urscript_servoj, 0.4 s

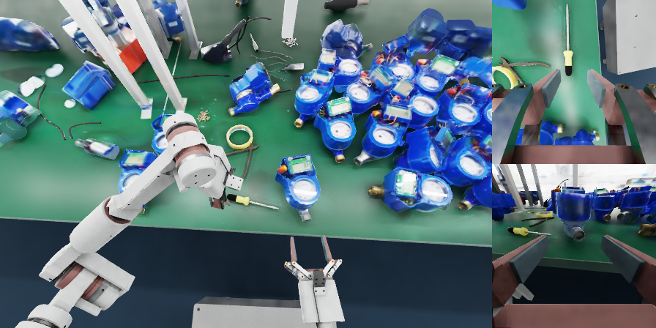R joints 92 -85 -129 -115 -44 51 46, 508 -110 53, 97 7 -22, 8 -100 0, 76. L joints -145 -93 140 -84 -48 115 40, 607 102 122, -1 -9 -100, -97 22 -1, 42. Torso joints 422. Base. Camera 443 22 705, 39 6 -92, 3 -100 -5
servoj([1.6114, -1.4825, -2.2593, -1.9993, -0.7597, 0.8941, 0.7955]) # right
rq_move(6) # right
servoj([-2.5327, -1.6305, 2.4472, -1.4610, -0.8291, 2.0006, 0.6958]) # left
rq_move(119) # left
set_torso([0.422])
set_base([0.000, 0.000, 0.0000])

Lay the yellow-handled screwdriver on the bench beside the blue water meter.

rq_move(0) # right
servoj([-2.5378, -1.6283, 2.4391, -1.4762, -0.8401, 2.0198, 0.6860]) # left
rq_move(115) # left
set_base([0.000, 0.000, 0.0004])
